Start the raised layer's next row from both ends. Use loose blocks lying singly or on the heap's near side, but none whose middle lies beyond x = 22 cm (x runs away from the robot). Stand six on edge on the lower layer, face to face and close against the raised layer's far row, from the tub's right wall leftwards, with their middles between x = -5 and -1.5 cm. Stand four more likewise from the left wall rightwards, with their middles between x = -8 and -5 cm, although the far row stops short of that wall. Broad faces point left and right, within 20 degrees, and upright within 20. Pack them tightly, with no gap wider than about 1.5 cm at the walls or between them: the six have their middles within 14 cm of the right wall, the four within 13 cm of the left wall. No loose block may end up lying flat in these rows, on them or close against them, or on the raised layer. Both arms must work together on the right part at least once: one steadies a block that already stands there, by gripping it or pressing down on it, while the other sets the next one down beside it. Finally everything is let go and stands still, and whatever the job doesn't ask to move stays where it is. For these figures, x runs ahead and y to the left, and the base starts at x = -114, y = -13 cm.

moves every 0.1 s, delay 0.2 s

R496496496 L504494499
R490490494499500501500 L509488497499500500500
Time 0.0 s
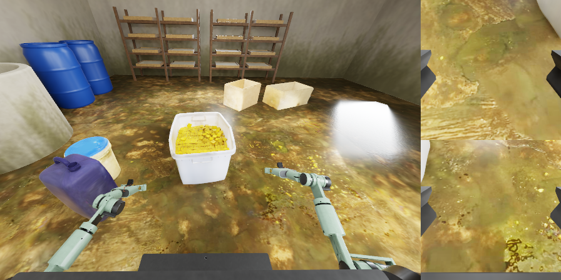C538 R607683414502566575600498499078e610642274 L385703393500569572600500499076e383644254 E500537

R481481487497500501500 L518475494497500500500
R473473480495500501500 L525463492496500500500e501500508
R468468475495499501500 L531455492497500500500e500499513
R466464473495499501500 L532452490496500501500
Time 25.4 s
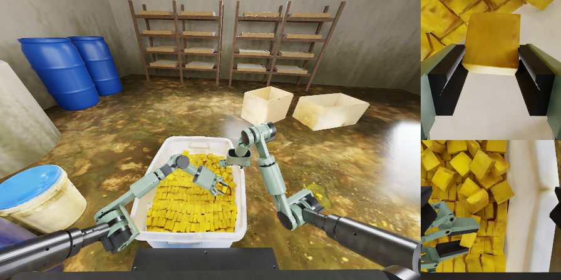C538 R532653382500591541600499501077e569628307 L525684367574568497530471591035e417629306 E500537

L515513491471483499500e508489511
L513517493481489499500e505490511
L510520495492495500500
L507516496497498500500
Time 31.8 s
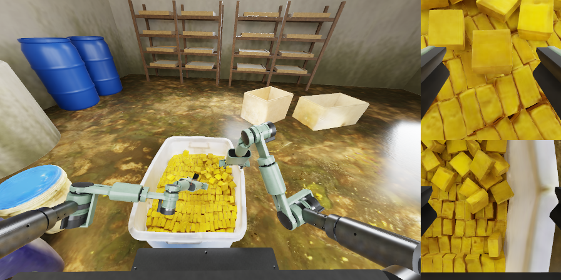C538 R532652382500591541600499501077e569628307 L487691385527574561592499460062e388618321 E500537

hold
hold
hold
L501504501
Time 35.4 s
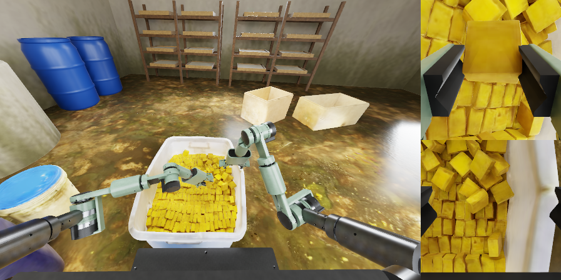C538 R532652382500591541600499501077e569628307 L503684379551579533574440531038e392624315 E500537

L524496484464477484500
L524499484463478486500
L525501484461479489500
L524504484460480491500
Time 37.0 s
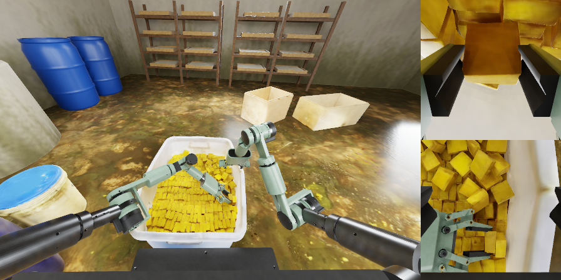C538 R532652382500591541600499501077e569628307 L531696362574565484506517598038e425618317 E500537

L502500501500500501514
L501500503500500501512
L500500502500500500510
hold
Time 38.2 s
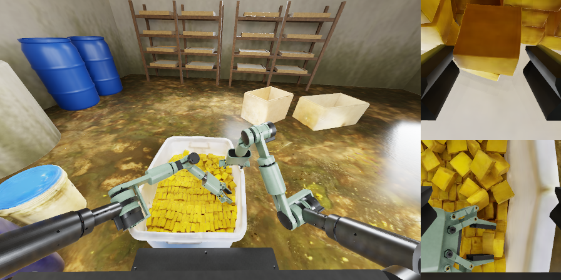C538 R532652382500591541600499501077e569628307 L533693363574565484506517598049e425616318 E500537

L493484508516512499500
L489489511524518500495e482497509
L487493513530523499495e480497509
L486496513532525500495
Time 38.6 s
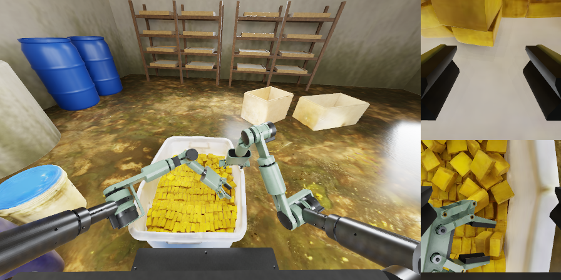C538 R532652382500591541600499501077e569628307 L530687366571569487524493597048e419616320 E500537

L488495513533526500500
L489497513533527501500
L490498513532527502500
L491498513531528503500
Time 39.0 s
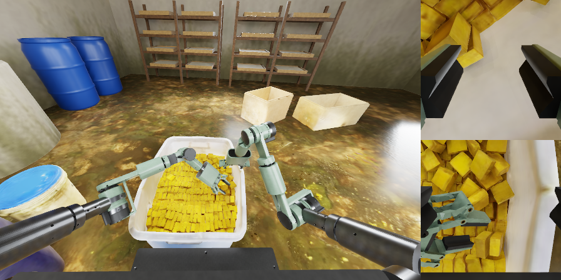C538 R532652382500591541600499501077e569628307 L525684372567574496562448559043e412615323 E500537

L492499513531528504500
L494499514530528505500
L495499513530529506500
L497499513529530506500
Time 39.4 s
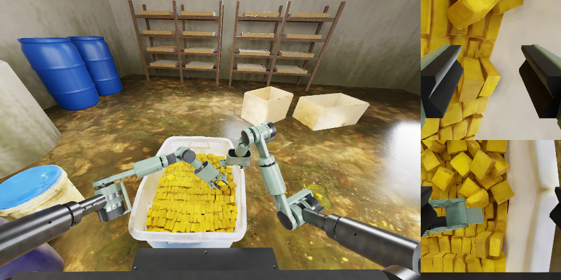C538 R532652382500591541600499501077e569628307 L522685376562579502578438508043e410613325 E500537

L497501513529530507500
L498501513526528508500
L499502511523526508500
L501499507516518505500
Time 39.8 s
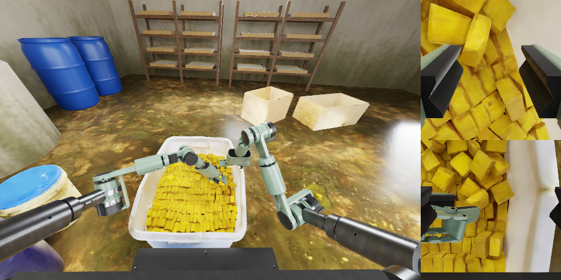C538 R532652382500591541600499501077e569628307 L521684381556582510574456448043e410609327 E500537

L500501505510510503500
L500501503505505501500
hold
hold
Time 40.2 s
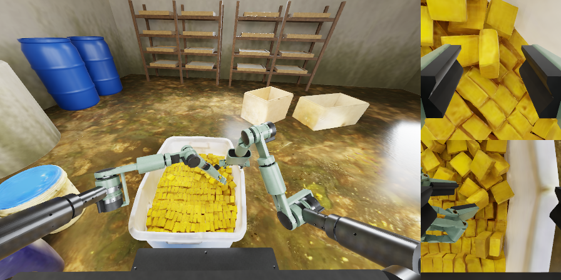C538 R532652382500591541600499501077e569628307 L520685384554583514564471429043e411607329 E500537

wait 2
L500504499499499501495
L500506499500498501495
L504511500500498501492
L506517500500498501494
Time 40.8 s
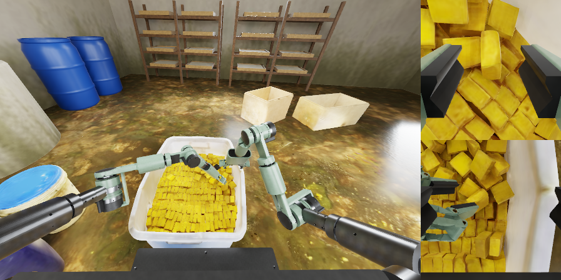C538 R532652382500591541600499501077e569628307 L520685385553584515566471430038e412607328 E500537

L509518500500499500495
L510518501
L508512501
L506507500
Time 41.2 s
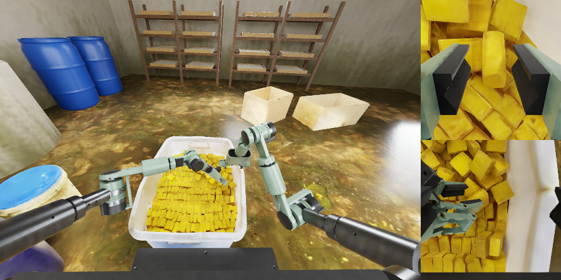C538 R532652382500591541600499501077e569628307 L524693385552584516567472431032e417608327 E500537

L502503500500500500495
L501501500500499500495e500496503
L500501500500500500492e500496503
L500500501500500500492
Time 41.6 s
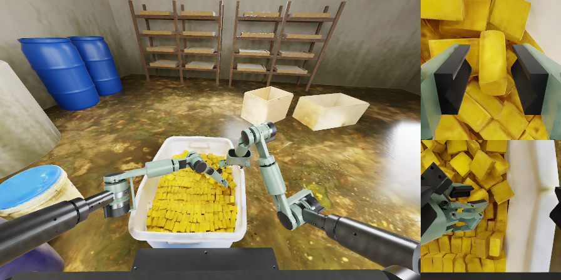C538 R532652382500591541600499501077e569628307 L525695384552584516567472431027e420608326 E500537

L500500500500500500492
L500500500500500500492
L500501500500500500492
L500500500500500500493
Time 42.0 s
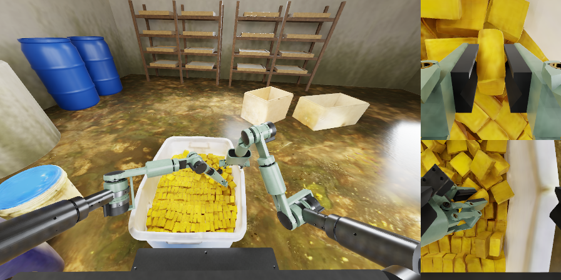C538 R532652382500591541600499501077e569628307 L525695385552584516567472431017e419608326 E500537

L500500500500500500495
L500501500500500500506
hold
hold
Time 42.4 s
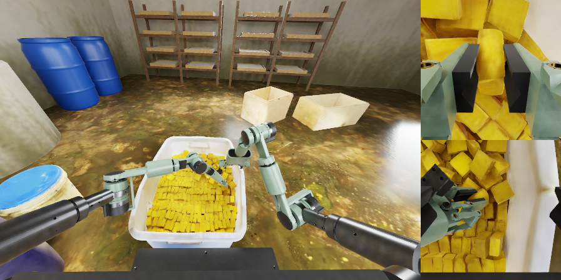C538 R532652382500591541600499501077e569628307 L525695385552584516567472431017e419608326 E500537

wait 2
L499496500
L499492500
L496485496500496501500
L493478492501492502500
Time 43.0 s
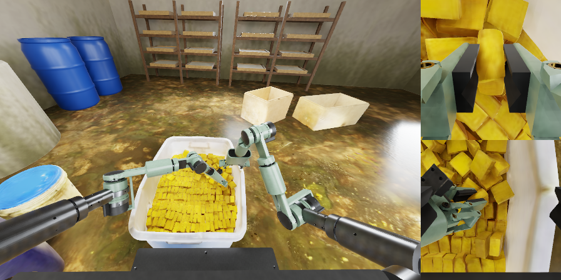C538 R532652382500591541600499501077e569628307 L525693384552584516567471431017e417608327 E500537

L487480484504482505500
L482484476506472506500
L480492468510466505500
L479499465511463505500
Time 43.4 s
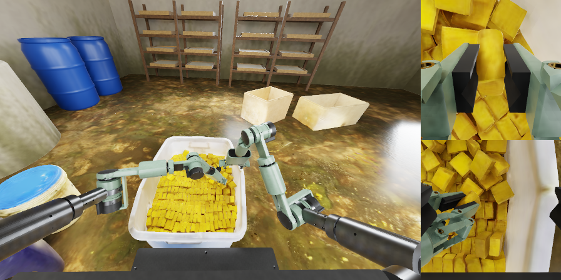C538 R532652382500591541600499501077e569628307 L520684379540586532585477453017e414611325 E500537

L487510468509471503500
L494516473508478501500
L502521480504488501500e521508482
L508523487501497501500e515500493
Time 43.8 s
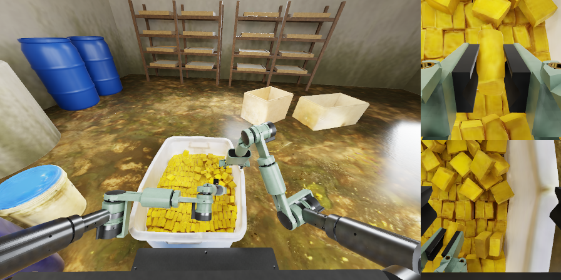C538 R532652382500591541600499501077e569628307 L513687366516581557599484494017e422621314 E500537

L511517492
L510514494
L511509495
L510505497
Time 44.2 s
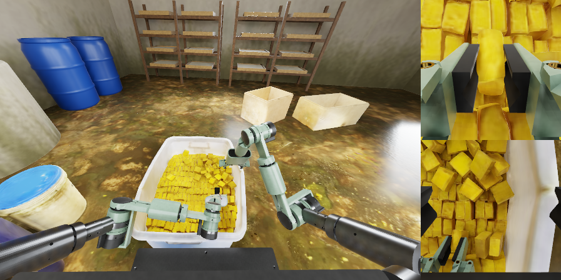C538 R532652382500591541600499501077e569628307 L517695362514580558599485496017e428622309 E500537

L509502499e509490506
L508501499e509489508
L506501499
L504501499
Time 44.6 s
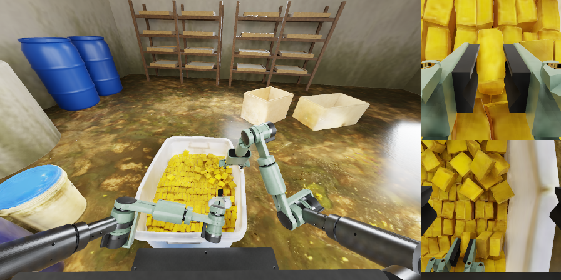C538 R532652382500591541600499501077e569628307 L521696362514580558599486496017e432620309 E500537

L501501500500500500514
L499500500500500500507e500493508
L499500500500500500505e500493508
hold
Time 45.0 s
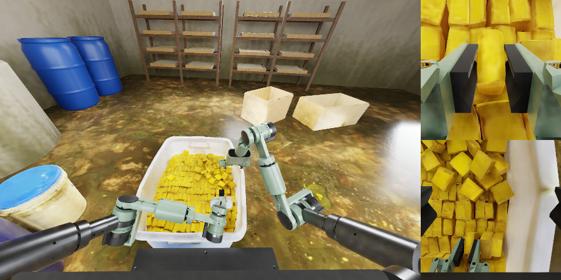C538 R532652382500591541600499501077e569628307 L521697361514580558599486497025e433619310 E500537

hold
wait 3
L500497498
L500493498
L499487497
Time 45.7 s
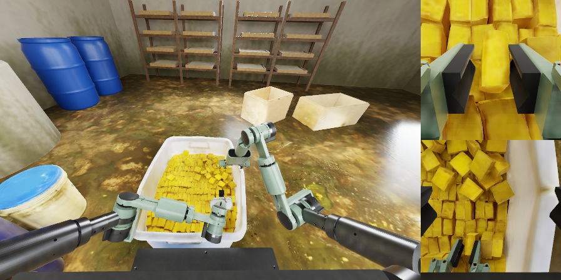C538 R532652382500591541600499501077e569628307 L521696361514580558599486496025e433618312 E500537

L498481496
L498482497500501500508e496490513
L498485500500502500508e495488515
L497489505501503501521
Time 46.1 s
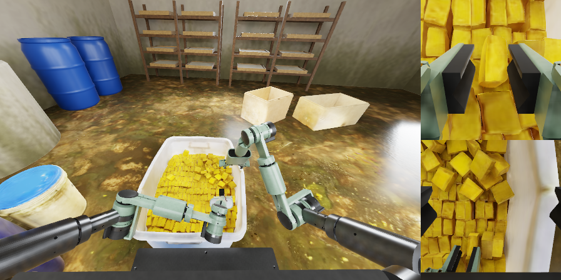C538 R532652382500591541600499501077e569628307 L521689359515580558599485495028e431616314 E500537

L498494507501504501517
L498495514502509501521
L497494521502513502513
L494498535504520503510
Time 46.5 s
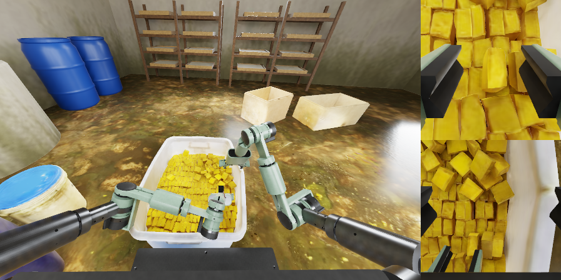C538 R532652382500591541600499501077e569628307 L520686362518580558598487487047e427612320 E500537

L493503543506526503505
L490510545507525503500
L492516541507523503500
L494515528505516502500
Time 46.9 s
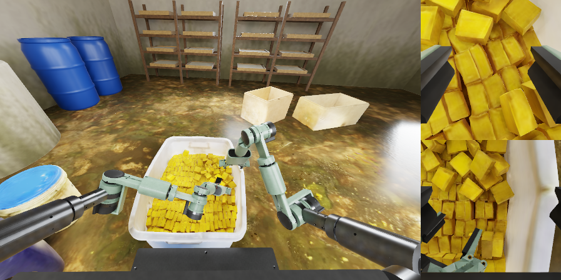C538 R532652382500591541600499501077e569628307 L518688379536576554586495449055e413607328 E500537

L496511517503509501500
L498505508502504501500
L500501502
hold
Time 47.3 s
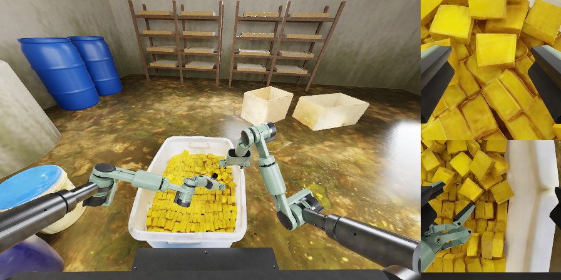C538 R532652382500591541600499501077e569628307 L516692385541574552579498439055e408605330 E500537

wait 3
L501504499
L501508499
L504514501500500500496
L507518503
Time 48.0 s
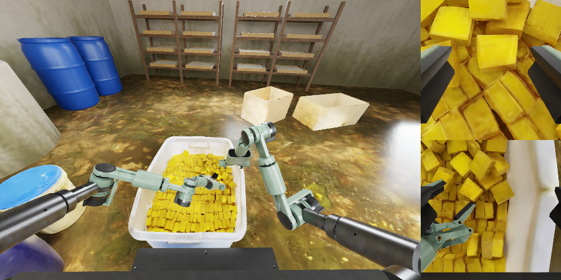C538 R532652382500591541600499501077e569628307 L516692386541574553579499439055e409606330 E500537

L508517505
L508516508
L506511506
L504506502
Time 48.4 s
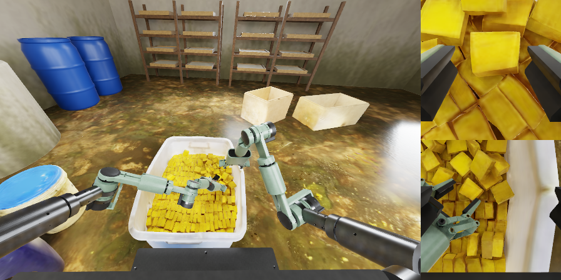C538 R532652382500591541600499501077e569628307 L519699389541574553580500439051e413608328 E500537

L502503501500499500495
L500501500500499500495
L500500499500500500492
L500501500500500500492
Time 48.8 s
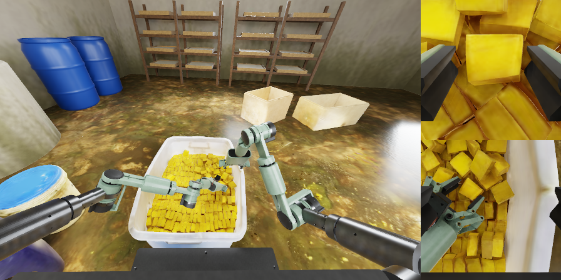C538 R532652382500591541600499501077e569628307 L520701390541574553580500440046e416609327 E500537

L500501500500500500492
L500501500500500500492
L500500500500500500492
L500500500500500500492
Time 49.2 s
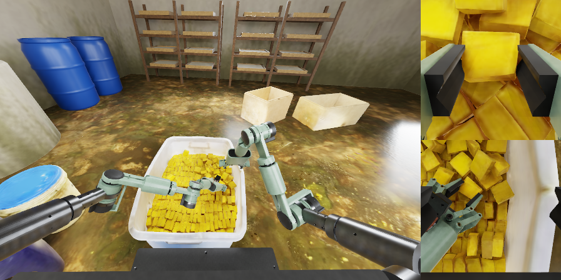C538 R532652382500591541600499501077e569628307 L520701390541574553580500440037e416609326 E500537

L500501500500500500495
L500501500500500500506
hold
hold
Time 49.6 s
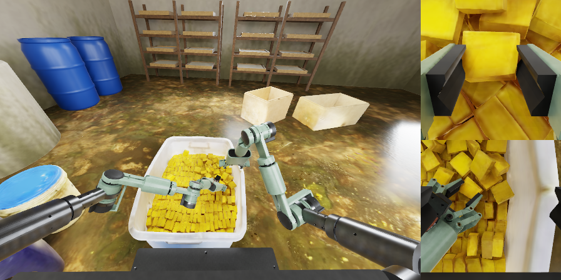C538 R532652382500591541600499501077e569628307 L520701390541574553580500440036e416609326 E500537

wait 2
L500495499
L499491499
L498483497496497497500
L497477495493494493500
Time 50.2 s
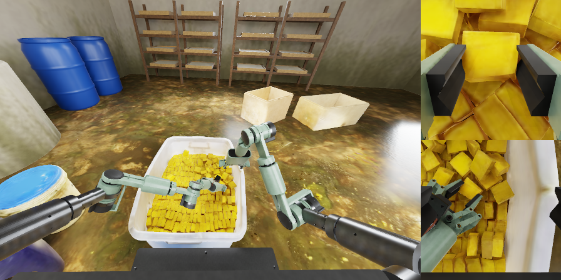C538 R532652382500591541600499501077e569628307 L520700389541574553580500440036e414608327 E500537

L496477492485488487500
L494479490479483482506
L495482488474479480500
L494486487471478479500
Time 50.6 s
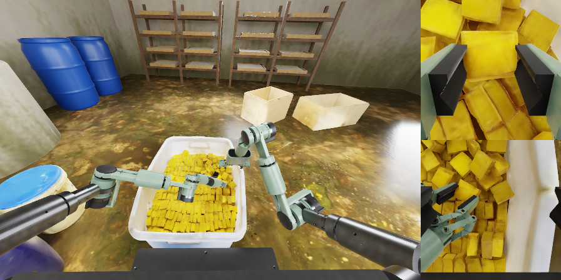C538 R532652382500591541600499501077e569628307 L519689386547576545586473457035e406607329 E500537

L495488487470477480500e478515491
L494491487469476482500e483516489
L495494486467476484500
L495495486466477486500
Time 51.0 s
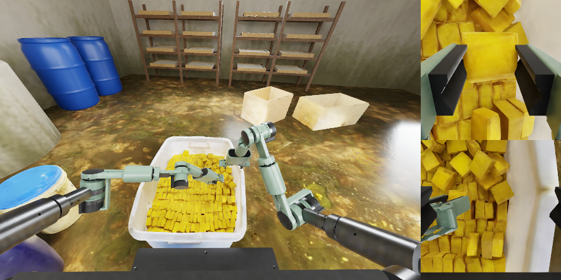C538 R532652382500591541600499501077e569628307 L517684380557577529579439507035e397610328 E500537

L495497486465477488500
L495500486465477490500e498513490
L496502486464478492500e503513490
L497504484463478493500
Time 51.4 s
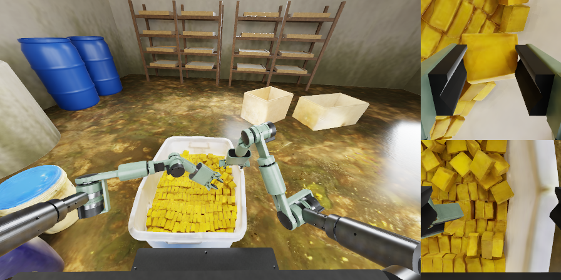C538 R532652382500591541600499501077e569628307 L515682375565575511555444562035e394613325 E500537

L496505486463478495500
L495508486463479497500
L498511487466482498500
L500514487470485499500
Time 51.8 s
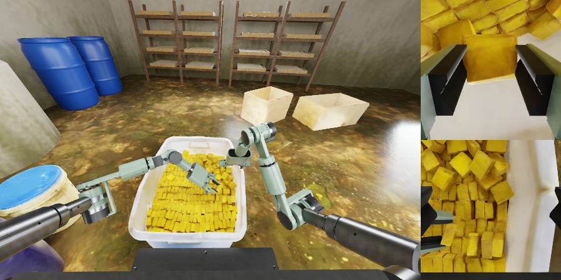C538 R532652382500591541600499501077e569628307 L512686368571570490521492597035e398617323 E500537

L504518488480490500500
L507521490489495500500
L510521491495498500500
L511519492
